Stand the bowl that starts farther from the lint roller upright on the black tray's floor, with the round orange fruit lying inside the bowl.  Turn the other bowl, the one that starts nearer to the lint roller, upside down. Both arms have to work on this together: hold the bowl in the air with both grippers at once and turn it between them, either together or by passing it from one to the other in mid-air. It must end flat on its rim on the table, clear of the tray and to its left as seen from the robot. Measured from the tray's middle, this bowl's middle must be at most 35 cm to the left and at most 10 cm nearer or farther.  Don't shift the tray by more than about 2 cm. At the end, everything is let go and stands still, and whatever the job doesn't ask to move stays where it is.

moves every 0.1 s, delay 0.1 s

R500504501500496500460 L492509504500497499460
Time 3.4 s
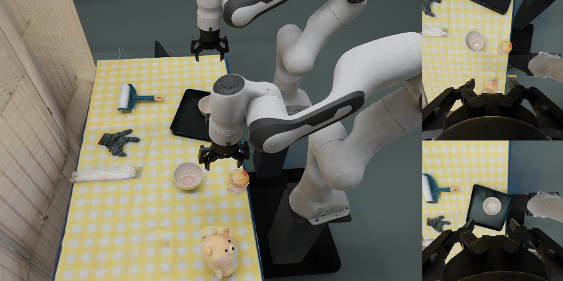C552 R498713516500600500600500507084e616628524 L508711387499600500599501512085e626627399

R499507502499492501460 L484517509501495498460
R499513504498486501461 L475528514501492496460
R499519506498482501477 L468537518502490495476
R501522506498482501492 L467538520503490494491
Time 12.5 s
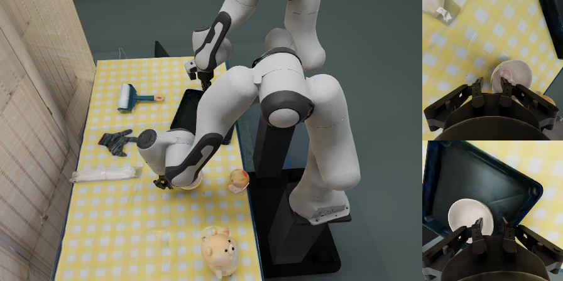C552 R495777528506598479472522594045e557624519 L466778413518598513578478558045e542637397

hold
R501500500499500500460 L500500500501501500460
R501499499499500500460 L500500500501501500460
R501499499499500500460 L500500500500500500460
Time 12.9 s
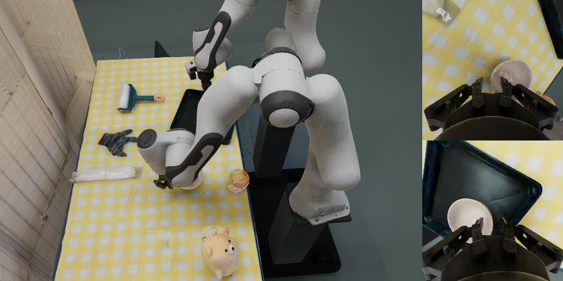C552 R495777528506598479473522594028e557624519 L466778414518597513579478558029e542637397

R501499499499500500472 L500500499500500500471
R501499499499500500487 L500500499500500500487
R501500498499499500495 L500501499500500499494
R501500498499499500494 L500501499500500499494
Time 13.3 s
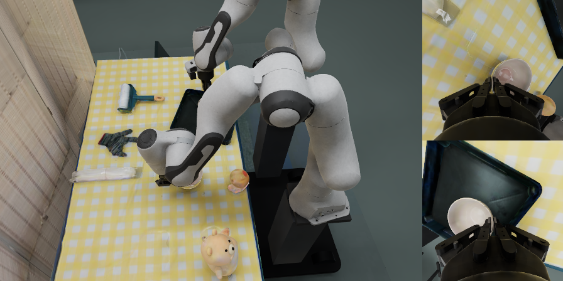C552 R495777528506598479473522594006e557624519 L466778414518597513579478558006e542637397

R501500498499499500494 L500501499500500500494
hold
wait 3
R501487498 L500489499
R501475498 L500478499
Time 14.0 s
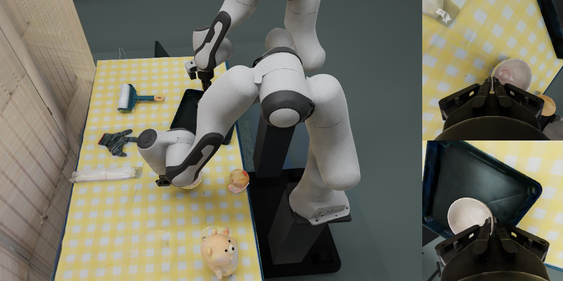C552 R495777528506598479473522594006e559623521 L466778414518598513579478558006e543636397

R500456499499501500495 L501460501
R500440497497504501495 L503445503
R496440500494510503495 L506445515
R492446504493515505495 L509451526
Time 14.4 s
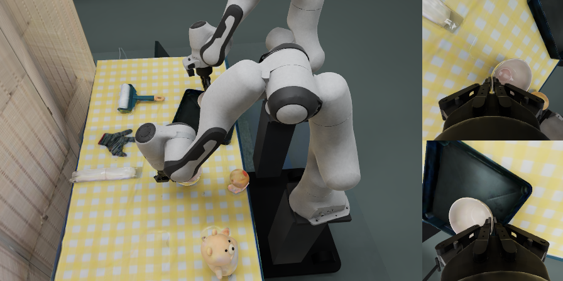C552 R494767530510598483475519595005e568622530 L465766415517598513580478557006e548633398

R491458508495515505495 L511463531
R491473512498516502495 L513480539499498498494
R490484514500516501495 L514493543499498497494
R489490516501517500495 L514500546499498497494
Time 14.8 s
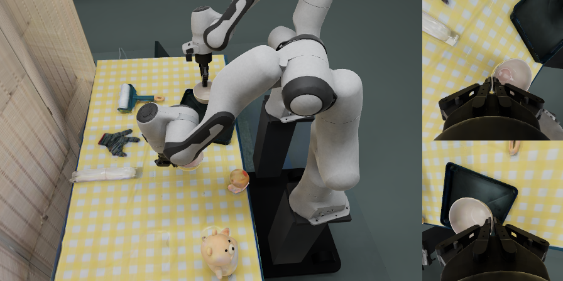C552 R491758534502597477490523597005e579622538 L467757425516598514580479556006e554629400

R491492512501513500495 L510502533499498497494
R490494514500514500495 L508502533499497498494
R488495517500516500495 L506502534499497499494
R486496520500518500495 L506503540499497499494
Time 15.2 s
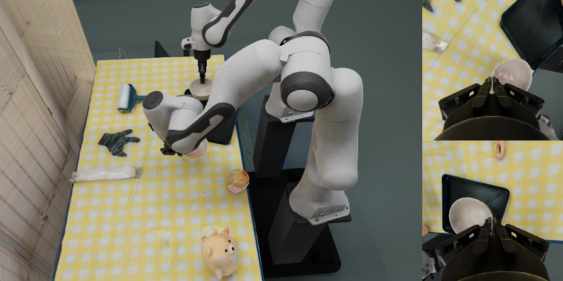C552 R489757537499597477502523597005e580622538 L471757437518597513580478556006e555629403

R488498517501514500495 L504503532
R487499518501515500495 L503504535
R486500519501517500495 L503505538500497499494
R484499521501519500495 L503506543500497499494
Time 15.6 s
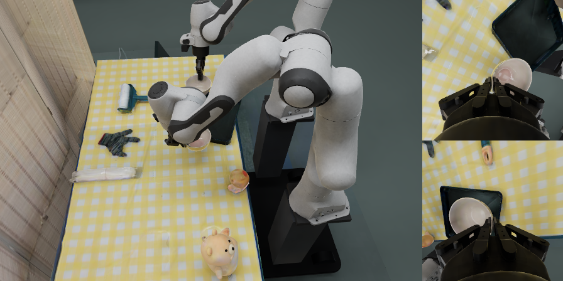C552 R485756542495597477518524595005e578622537 L475757449518597513580478556006e556629406

R487499518501515499495 L500506535500497499494
R487499519502515499495 L500507538
R486499520501517499495 L498507541499497499494
R484499522501519500495 L498507547499497499494
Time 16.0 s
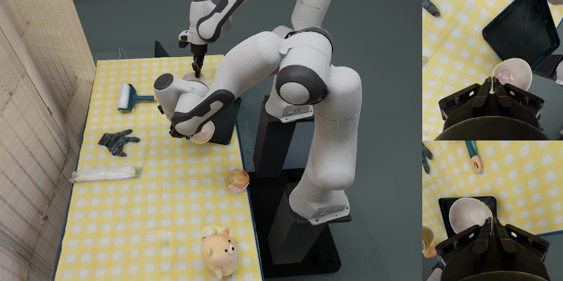C552 R483756546493597478530523593005e575622536 L478758457518597513580478556006e555629408

R487499518501515500495 L496506538
R487499519502515500495 L496506540
R486498520501516500495 L496507541
R484498522501519500495 L497507546
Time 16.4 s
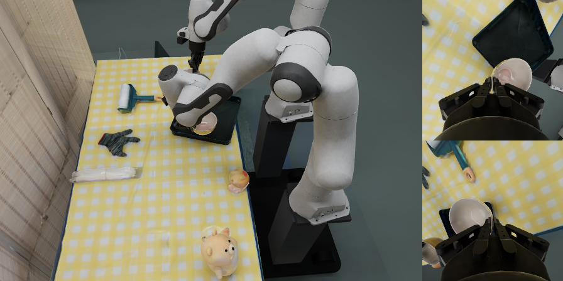C552 R480756551490597479542523587005e572622535 L480758469519597514580477556006e554631411

R488498519501515500495 L495507537
R487499520502515499495 L496507540
R487499519501516499495 L495507539
R486498520501517499495 L495507539
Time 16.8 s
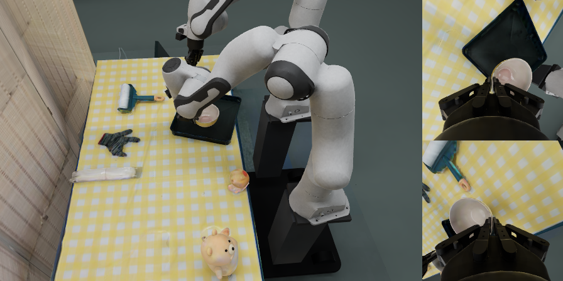C552 R477755556487597480554524581005e569622533 L483759480519597514579476556006e552632414

R487498519502515499495 L494507536
R487498520502516500495 L493507532
R487498520501516500495 L492507526
R488498520501515500495 L490507521
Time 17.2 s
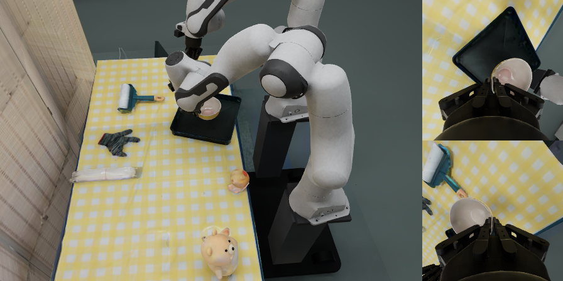C552 R473755560485597482565523572005e565622531 L485759490520597515579475556006e551634417

R489498519501514499495 L490506518498499501494
R490498517501512499495 L490506515497499501494
R491498514501511500495 L489506511497499502494
R491498513501510500495 L489506507497499502494
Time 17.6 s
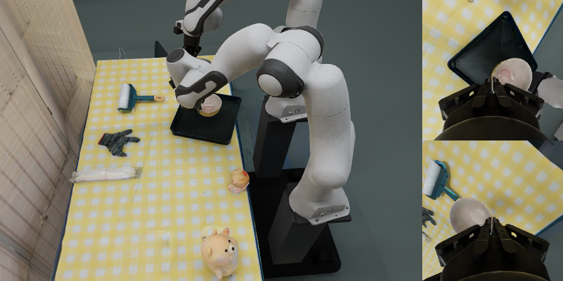C552 R471755564483597484572523565005e562623529 L485759494520597516579475556006e550635419

R492498513501511500495 L488505504497499502494
R492497514501510500495 L488505503497499501494
R493497512501508500495 L488505502497499501494
R495497509501506500495 L488505502497499501494
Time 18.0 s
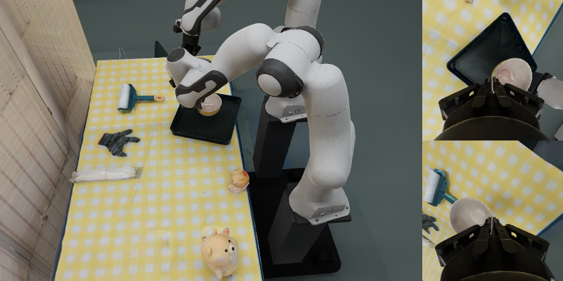C552 R470755566482597485576523560005e560623528 L485759494519597516579475556006e550635419

R496498507501505500495 L488505502497499501494
R497498505501504500495 L488505502497499501494
R497497505501503500495 L488505502497499501494
R497497505501503500495 L490505502497499501494
